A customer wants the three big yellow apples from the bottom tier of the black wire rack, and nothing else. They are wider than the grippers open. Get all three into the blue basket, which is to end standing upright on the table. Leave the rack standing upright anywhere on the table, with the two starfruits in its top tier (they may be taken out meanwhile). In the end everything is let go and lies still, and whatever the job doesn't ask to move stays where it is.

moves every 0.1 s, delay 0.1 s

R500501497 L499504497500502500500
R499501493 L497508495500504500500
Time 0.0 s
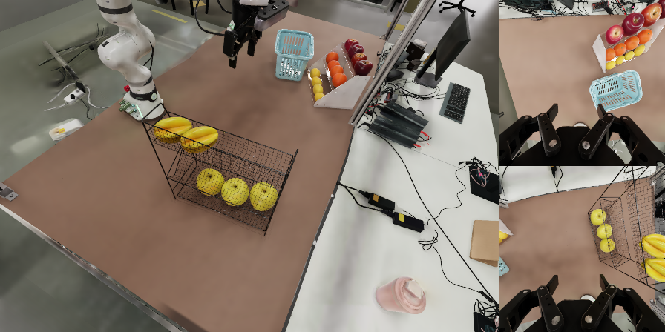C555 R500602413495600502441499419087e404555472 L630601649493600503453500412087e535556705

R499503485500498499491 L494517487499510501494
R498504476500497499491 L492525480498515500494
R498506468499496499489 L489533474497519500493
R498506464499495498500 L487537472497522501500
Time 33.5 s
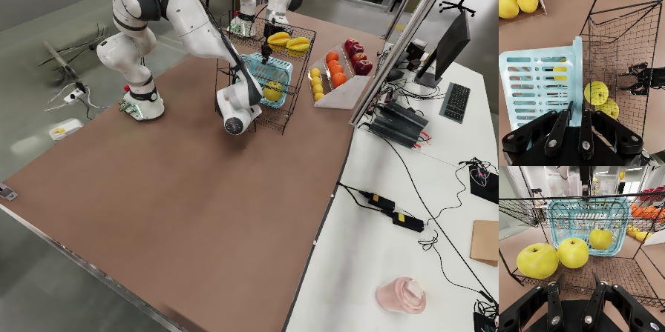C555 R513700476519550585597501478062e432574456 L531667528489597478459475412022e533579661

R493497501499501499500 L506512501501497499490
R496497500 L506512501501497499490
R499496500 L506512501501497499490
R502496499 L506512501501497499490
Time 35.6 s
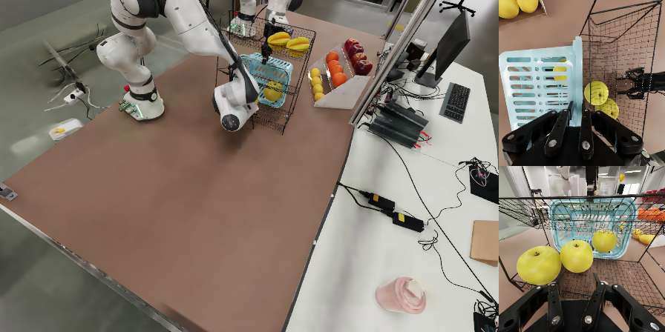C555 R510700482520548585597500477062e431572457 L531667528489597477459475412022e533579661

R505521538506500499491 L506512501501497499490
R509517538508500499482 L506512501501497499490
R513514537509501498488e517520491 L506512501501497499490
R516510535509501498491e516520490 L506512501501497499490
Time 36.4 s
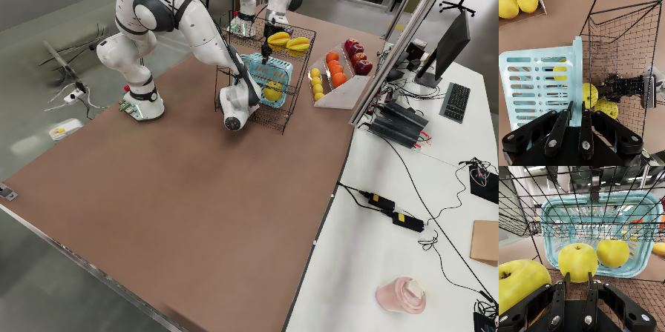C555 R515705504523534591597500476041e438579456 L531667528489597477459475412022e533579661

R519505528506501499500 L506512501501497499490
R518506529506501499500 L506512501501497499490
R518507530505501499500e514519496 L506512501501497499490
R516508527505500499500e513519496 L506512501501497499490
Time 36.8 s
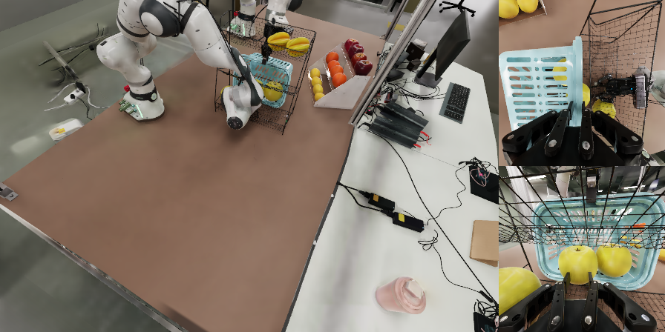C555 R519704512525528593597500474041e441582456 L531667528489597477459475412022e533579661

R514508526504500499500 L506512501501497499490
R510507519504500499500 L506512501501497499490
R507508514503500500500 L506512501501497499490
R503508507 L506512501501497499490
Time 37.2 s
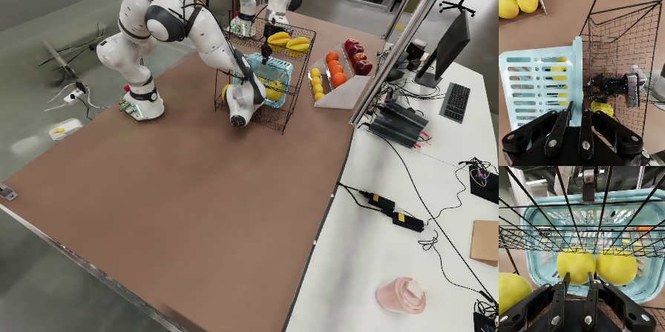C555 R523704519525525593597500474041e443585455 L531667528489597477459475412022e533579661

R501507503 L506512501501497499490
R498506492499499501490 L506512501501497499490
R495504483498499501490 L506512501501497499490
R491502469495498502487e490494490 L506512501501497499490
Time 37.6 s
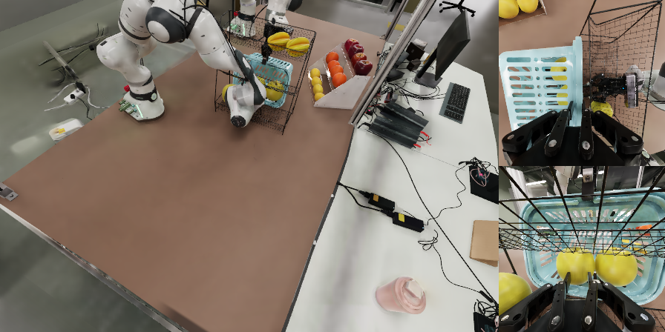C555 R523705519526525594596500474039e443585455 L531667528489597477459475412022e533579661

R486500458493497502495e485489489 L506512501501497499490
R485497458493497503500 L506512501501497499490
R483494457493497504506 L506512501501497499490
R479493459492497505506 L506512501501497499490
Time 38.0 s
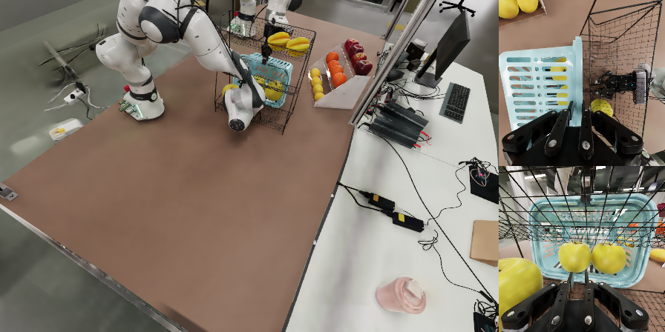C555 R522705507526529592596498474027e440584452 L531667528489597477459475412022e533579661

R476493461492496505500 L506512501501496499490
R472491461493497505506 L506512501501496499490
R470490460493497505506 L506512501501497499490
R468490460494497505505 L506512501501497499490
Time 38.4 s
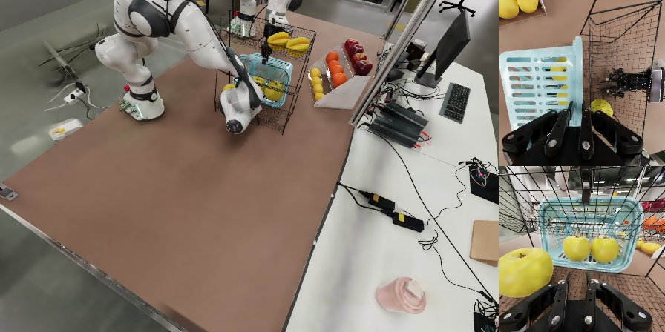C555 R517704495525537589597497475036e435580451 L531667528489597477459475412022e533579661

R463489462494497505512 L506512501501497499490
R459489465495497505512e475480500 L506512501501497499490
R460489471496497505512e476481500 L506512501501497499490
R454489481496496505517 L506512501501497499490
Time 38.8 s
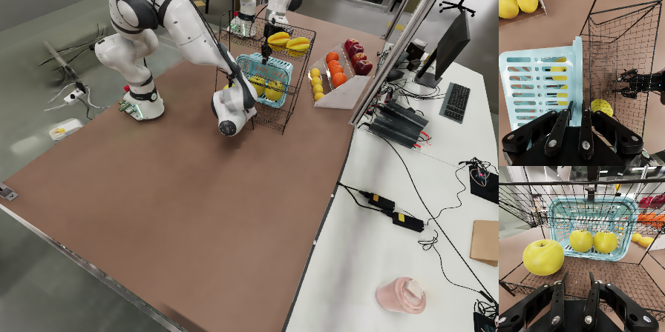C555 R510703482523544587597497476048e430575450 L531667528489597477459475412022e533579661

R451489491497495505512 L506512501501497499490
R452490498497495504510 L506512501501497499490
R455490504498495503500 L506512501501497499490
R460491507498495502500 L506512501501497499490
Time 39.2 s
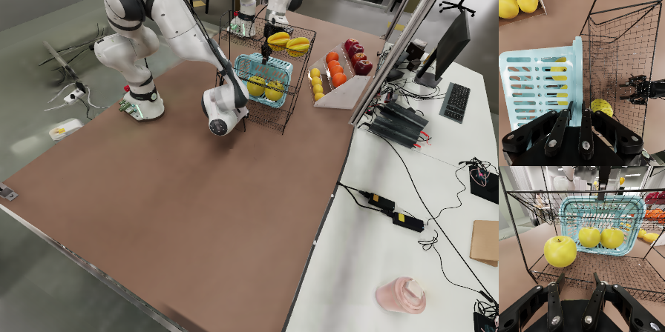C555 R499701478520548586597499478063e424570451 L531667528489597477459475412022e533579661

R465492507499495502500 L506512501501497499490
R469493506499495502500 L506512501501497499490
R474494504499496501500 L506512501501497499490
R478494503500496501500e488492503 L506512501501497499490
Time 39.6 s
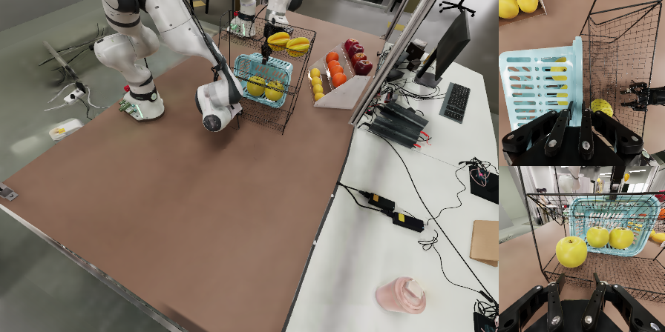C555 R491700480517549585598499480063e420567454 L531667528489597477459475412022e533579661

R480495502500497501500e488493501 L506512501501497499490
R482495501500497501500 L506512501501497499490
R483496501499497501500 L506512501501497499490
R483497502499497501500 L506512501501497499490
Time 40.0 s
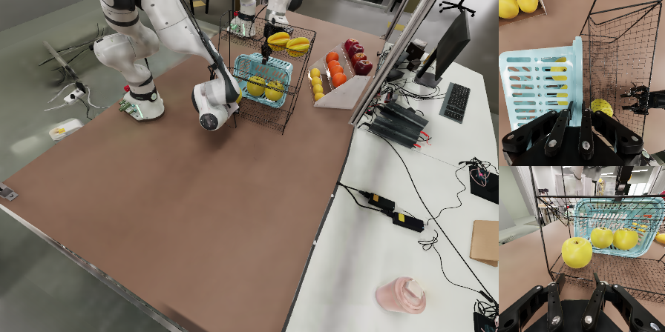C555 R487700481516549586598500481063e418565454 L531667528489597477459475412022e533579661

R486497503499497501500 L506512501501497499490
R489497502499497501500 L506512501501497499490
R491497501499497501500 L506512501501497499490
R493498500 L506512501501497499490
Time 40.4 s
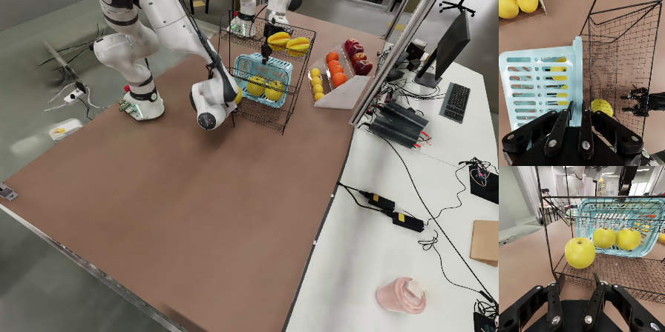C555 R485699482516549586598500482063e417565455 L531667528489597477459475412022e533579661

R493498500 L506512501501497499490
R493498500 L506512501501497499490
R494498500 L506512501501497499490
R496498500 L506512501501497499490
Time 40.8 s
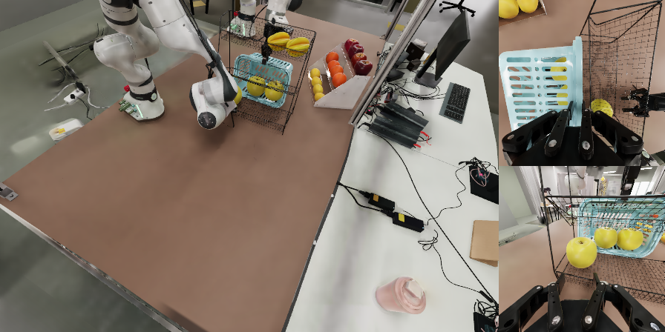C555 R484699482514550585599500484063e417564455 L531667528489597477459475412022e533579661

R498498500 L506512501501497499490
R499498500 L506512501501497499490
R500498501 L506512501501497499490
R500498501 L506512501501497499490
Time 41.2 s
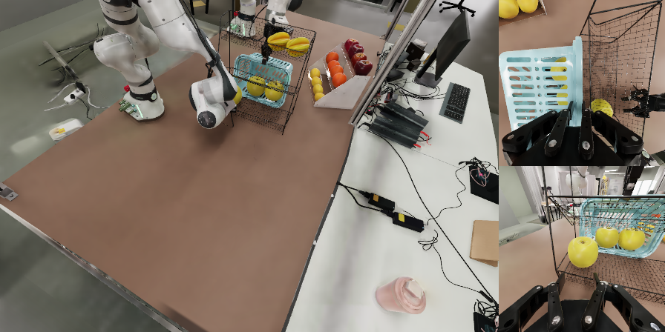C555 R483699481514550585599500484063e416564456 L531667528489597477459475412022e533579661

L506512501501497499490
L506512501501497499490
L506512501501497499490
L506512501501496499490
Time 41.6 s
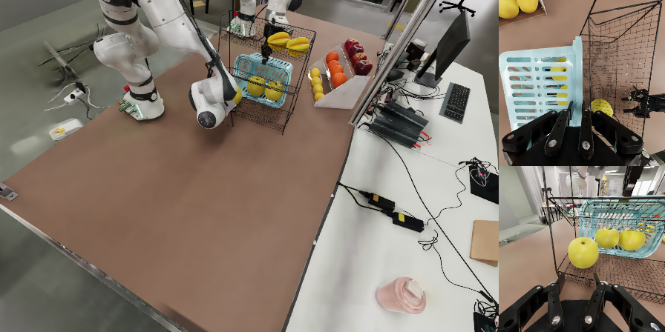C555 R483699482513550586599500484063e416564456 L531667528489597477459475412022e533579661

R502502502 L506512501501497499490
R503503505 L506512501501497499490
R506508513 L506512501501497499490
R508512520 L506512501501497499490
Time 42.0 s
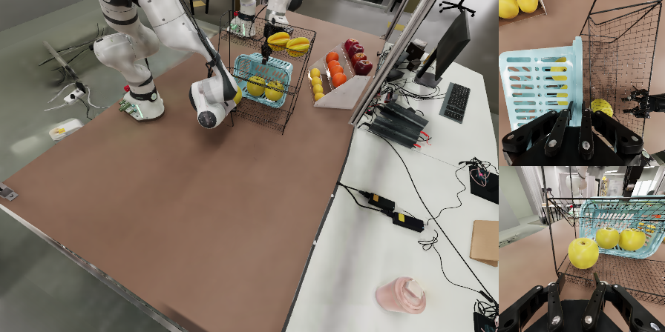C555 R483699482513550586599501485063e416564456 L531667528489597477459475412022e533579661

R512518528 L506512501501497499490
R516523533500502499500 L506512501501497499490
R520525537502503499495 L506512501501497499490
R522525538503503499495e523520485 L506512501501497499490
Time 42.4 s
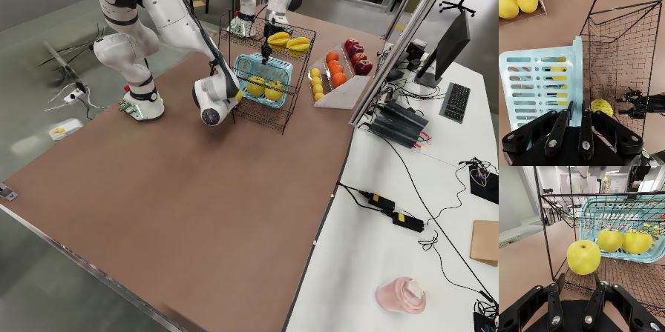C555 R484700488512549586599501486063e418564456 L531667528489597477459475412022e533579661

R527522536506503498485e525524480 L506512501501497499490
R531519534508503497489 L506512501501496499490
R537515529510505496485 L506512501501497499490
R540513527511507495493 L506512501501497499490
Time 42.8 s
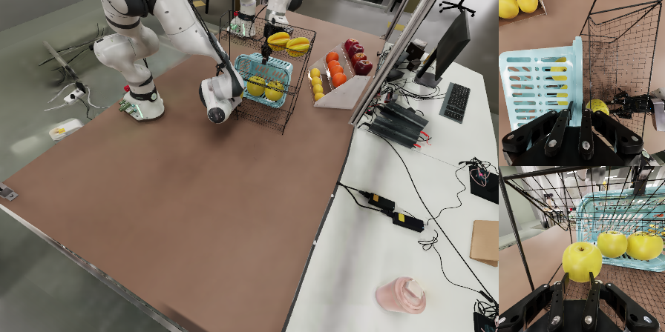C555 R489703501512544589599503486046e423569454 L531667528489597477459475412022e533579661

R540513526510508495492 L506512501501497499490
R538512527510508495500e522534473 L506512501501497499490
R534512528508507496495e520532475 L506512501501497499490
R530511530508506496500 L506512501501496499490
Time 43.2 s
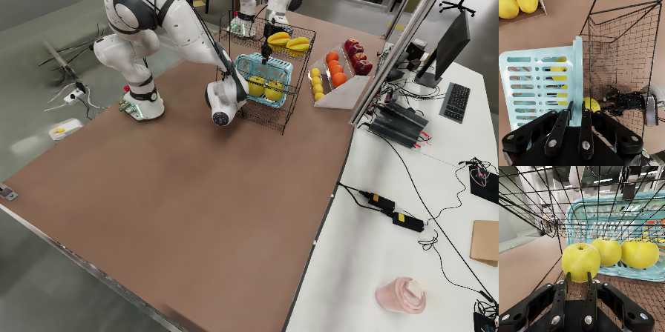C555 R496704508517536592598502481037e427574450 L531667528489597477459475412022e533579661

R523511523506505497500 L506512501501496499490
R520512522505505497500 L506512501501496499490
R518512520504505497500 L506512501501496499490
R518511519503505497500 L506512501501496499490
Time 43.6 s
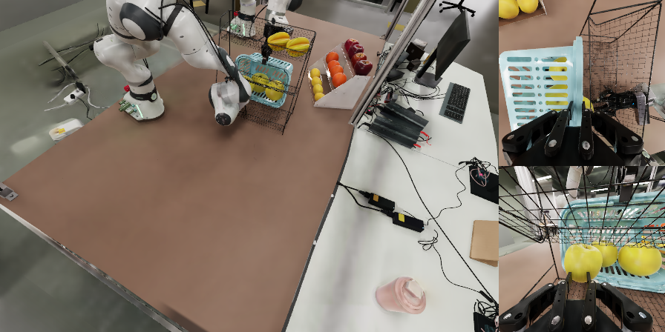C555 R501704516520529594598502479034e430579445 L531667528489597477459475412022e533579661

R515511514502504497500e508520484 L506512501501496499490
R514512513501504498500e507520483 L506512501501496499490
R513511511502504498500 L506512501501496499490
R512511510502504498500 L506512501501496499490
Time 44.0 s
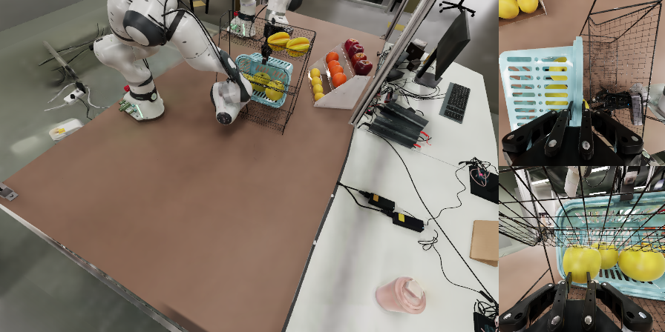C555 R503704520521527594597502477034e432581443 L531667528489597477459475412022e533579661

R512511510502504498500 L506512501501496499490
R512511509501504498500 L506512501501496499490
R512511510501504498500e505520484 L506512501501496499490
R512511510501504498500e504521482 L506512501501496499490
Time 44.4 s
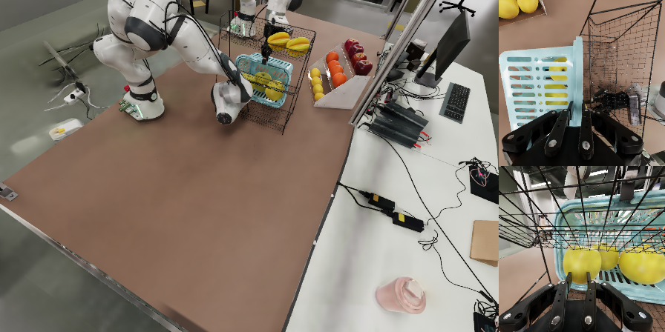C555 R504704523522525594597502476034e432584441 L531667528489597477459475412022e533579661

R511510507501504498500 L506512501501497499490
R508510504501503498500 L506512501501497499490
R507511502 L506512501501497499490
R506511502 L506512501501497499490
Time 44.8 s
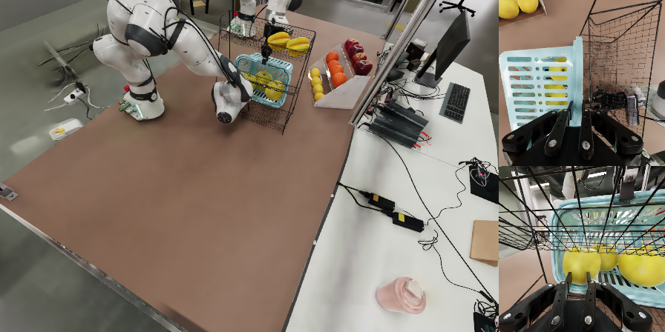C555 R506704524524523594597502475034e432586438 L531667528489597477459475412022e533579661

R506511502 L506512501501497499490
R506511502 L506512501501497499490
R505509502 L506512501501497499490
R504507502 L506512501501497499490
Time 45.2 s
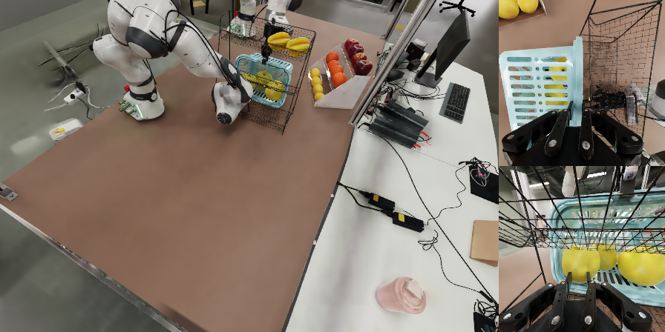C555 R506705524525524594597500474034e432587437 L531667528489597477459475412022e533579661

R503504502 L506512501501497499490
R503502501 L506512501501497499490
R502500501 L506512501501497499490
L506512501501497499490
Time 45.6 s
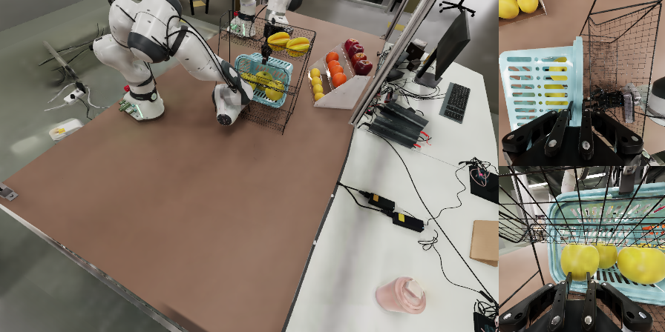C555 R507707525526523594596500473034e433589436 L531667528489597477459475412022e533579661

L506512501501497499490
L506512501501497499490
L506512501501497499490
L506512501501497499490
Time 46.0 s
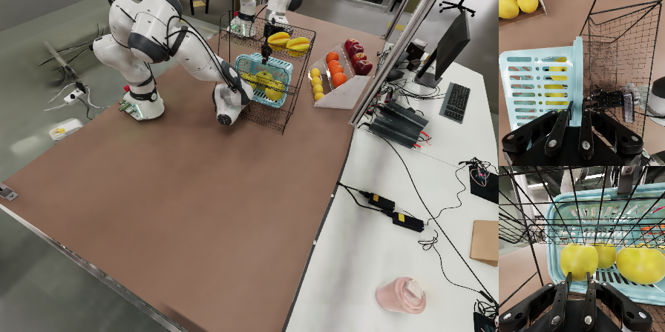C555 R508707525526523594596500473034e433589436 L531667528489597477459475412022e533579661

L506512501501497499490
L506512501501497499490
R499499498 L506512501501497499490
R499499498 L506512501501497499490
R499499498 L506512501501497499490
R498500499 L506512501501497499490
R498500499 L506512501501497499490
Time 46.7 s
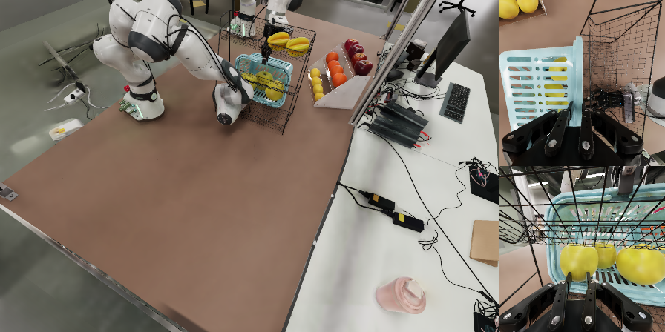C555 R508706525526523594596499473034e433589437 L531667528489597477459475412022e533579661

R497500500 L506512501501497499490
R497501500 L506512501501497499490
R497501500 L506512501501497499490
R498500500 L506511501501497499490
L506510501501497499490
L506507501501497499490
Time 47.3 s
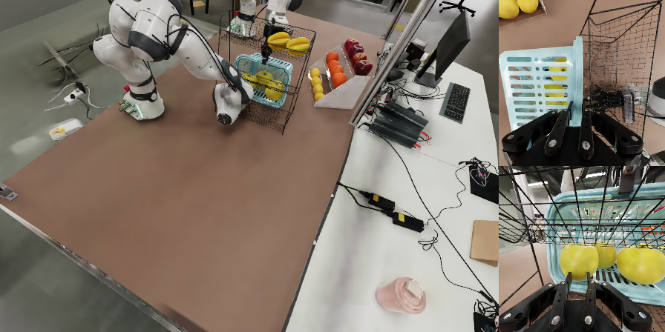C555 R507707525526524594596500473034e433589437 L531667528489597477459475412022e533579661

Re495505490 L506504501501497499490
Re494507487 L506502502501497499490
L506499504500497500490
R499498497 L508496509498497501490
R498499493500500500500 L509494514495497502490
R496497483499499501494e483503482 L512489525491497504490
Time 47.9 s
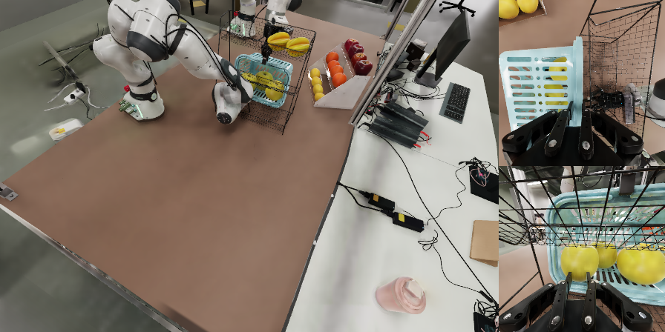C555 R507706524526524593596500473034e432588436 L531666528489597476460474412022e533578663

R493495474497499501494e478497483 L515485535488498506490
R491492464495499501494 L518483544486498507490
R489490457494500501500 L520482550485498507490
R488490462494499502500 L518486547488498505490
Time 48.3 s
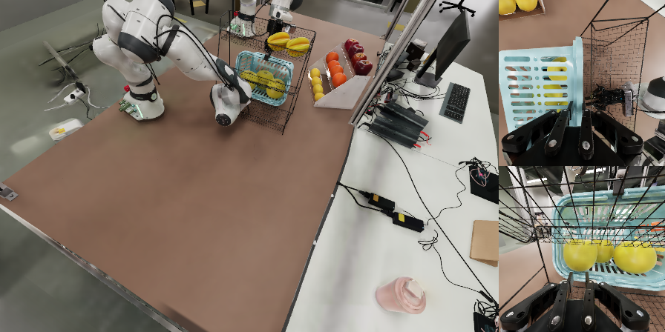C555 R506705517526527593596500473027e427587433 L534663534483592464463460416023e536571672

R486487462494498502500e473478500 L518488548488498504490
R484485462494497502500e473477502 L518490550487499504490
R485485464495497501500 L517492548488499504490
R484485461495498501500 L517494549488499504490
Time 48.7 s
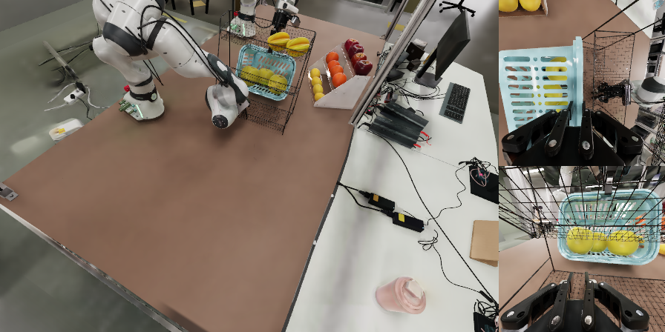C555 R503703504525534591596500473027e420582432 L539659544477583450467445423023e536563684

R483485459496498501500 L517496549488500504490
R483485459496498502500 L517497548488500503490
R483485456496498502500 L517499548488500503490
R483485455495498502500e478483508 L516501547487500503490
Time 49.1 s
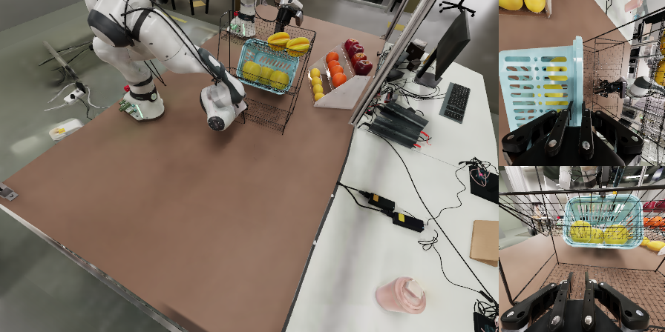C555 R501700494525537589596500473027e414577433 L543657554472574439472433431023e534558694

R484484455495498501500e479484507 L515503545487501503490
R485479455496498501500 L515505544487502504490
R487474457497498501500 L515507543487502504490
R490472460497498501500 L514507539487502503490
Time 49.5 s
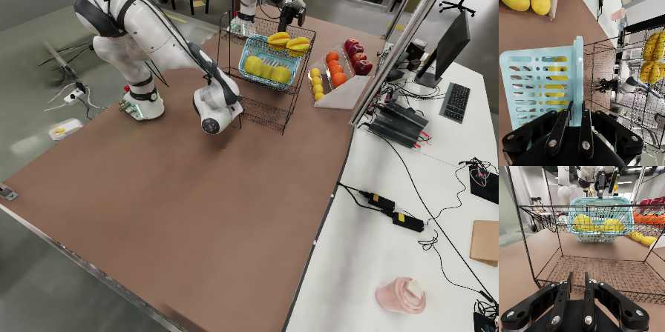C555 R495697479524543587596500473027e408572436 L549657568468559426479420444022e526554702

R491469463497498501500 L514510539486501502490
R492467466497498501500 L516512542485501502490
R493471472497498501500 L513511537486501502490
R494475478498498501500 L513514537485501503490
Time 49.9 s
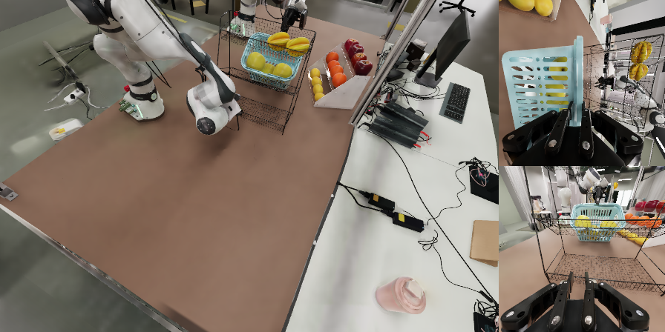C555 R493689469524545586596500473027e404567440 L554660579464546419484411457022e518553701

R495479483 L513515536483501505490
R496484488 L510511528484501505490
R497489491 L509512526482501507490
R498493494 L510513526480502507490
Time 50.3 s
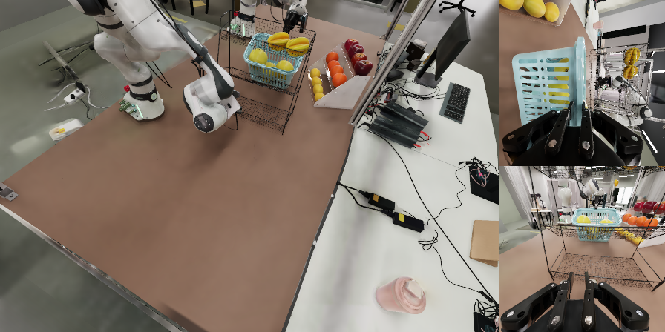C555 R492684464523547585596501473027e402564444 L559666591464534413488406468022e528554705

R499495495 L507507518483503506490
R499495495 L508507516482503506490
R500496495 L508506515482503506490
R501497496 L509506514482503506490
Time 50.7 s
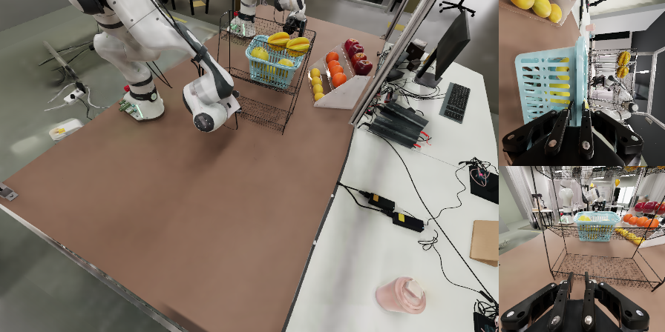C555 R491683464522547585597501474027e402564444 L561673599463521410494402480022e547560714

R501499498 L511505513482502505490
L511501508484502504530
L511497504486502503530
L510494501489502502530
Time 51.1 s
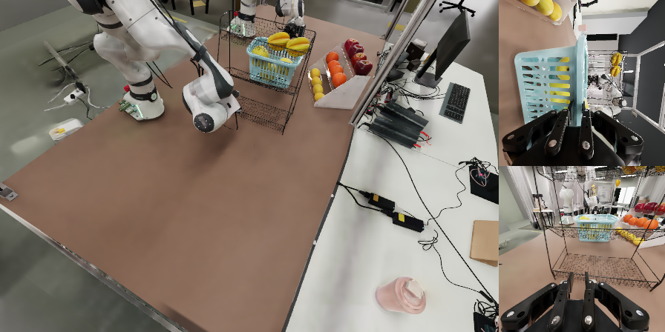C555 R491682463522547585597501475027e402564444 L562678605462508408499400492027e561570721

L512491499491501500521
L513487497492501499512
L514484495493501498500
L515482498494501497500
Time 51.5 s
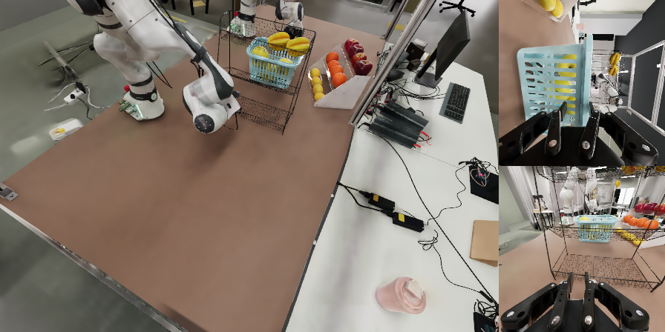C555 R491682463522546586597501475027e402564443 L561681606461504408503400495052e567575724

L517482500494501497500
L520481509494501497500
L523479518494501497500
L527470528494500498500
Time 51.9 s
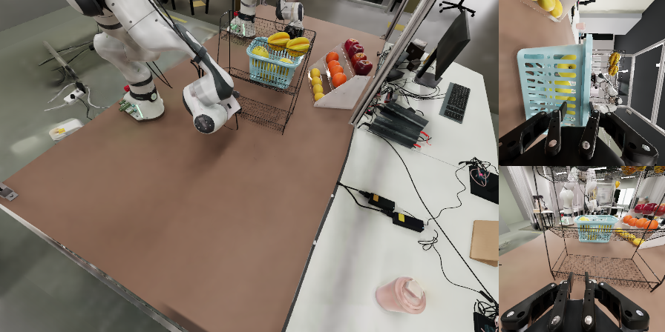C555 R492682463522546586597501475027e402565443 L561681606461504408502400495052e567575724

L529463532495500498500
L524463530497501498500
L518462526499502498500
L512463521499503498500
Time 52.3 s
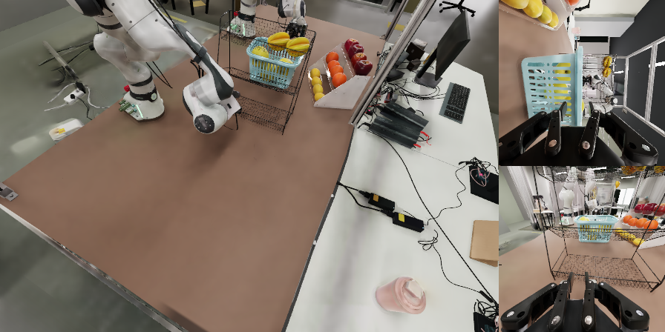C555 R492682463522546586597501475027e402565443 L568676615463500407502400500052e563572729

L509464517500503498500
L507466514500503499500
L506469512500503499500
L505473509500503499500
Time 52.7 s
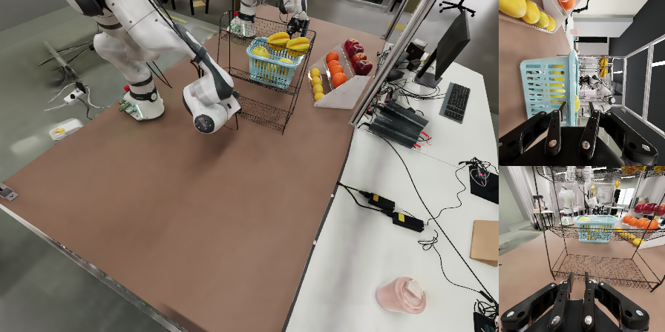C555 R492682463522546586597501475027e402565443 L570671619463500407501400500052e557567728

L505474508500503499500
L505474507499503499500
L506474507499503499500
L506474508499503499500
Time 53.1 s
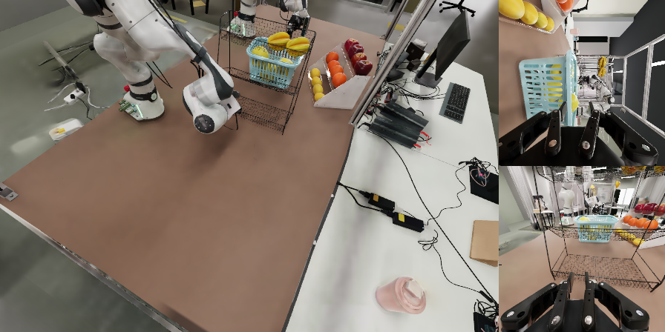C555 R492682463522546586597501475027e402565443 L570668620463500407501400499052e554564727

L505475507
L504478506
L503480504500503499500
L503481503
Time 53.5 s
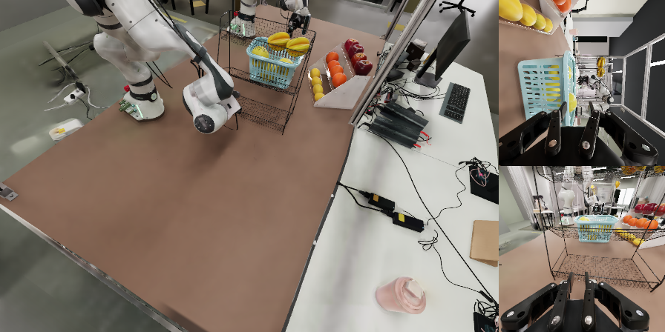C555 R492682463522546586597501475027e402565443 L571666621463500407501400500052e552563726

L503482503
L504482503
L504485503
L504490502
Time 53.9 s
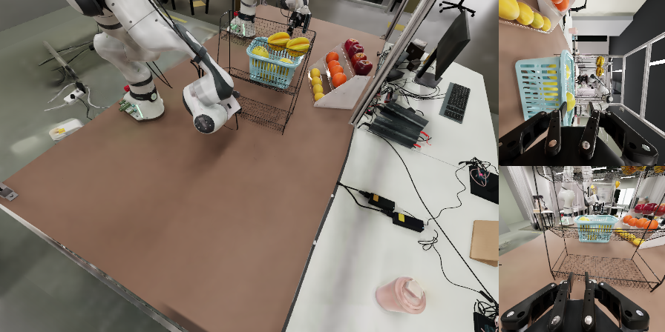C555 R492682463522546586597501475027e402565443 L571664622461500408501400500052e549562725

L503494500
L502497499
hold
hold
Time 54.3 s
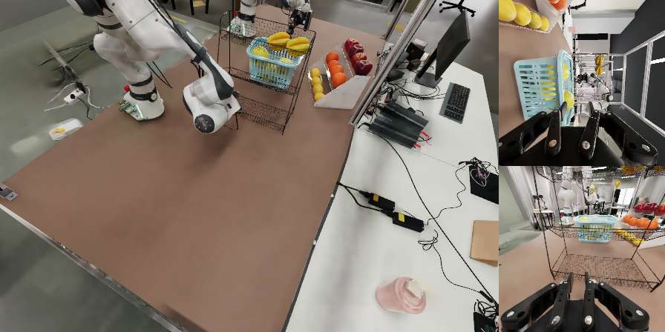C555 R492682463522546586597501475027e402565443 L572662622460501408500400499052e547560724

hold
hold
hold
hold
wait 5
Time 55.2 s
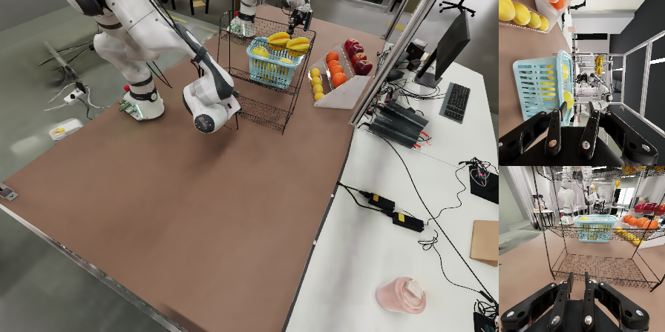C555 R492682463522547586597501475027e402565443 L572661622460500408500400500052e547560724

hold
hold
hold
hold
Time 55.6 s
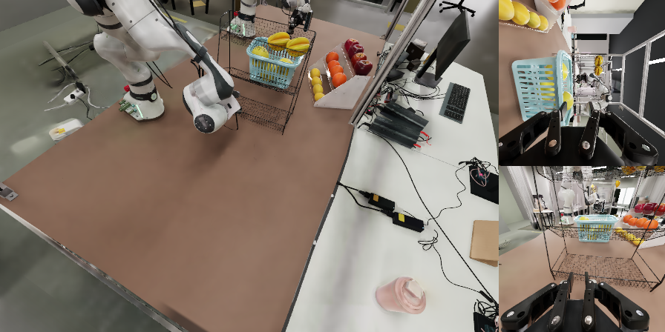C555 R492682463522547586597501475027e402565443 L572661622460500408500400500052e548561725

done
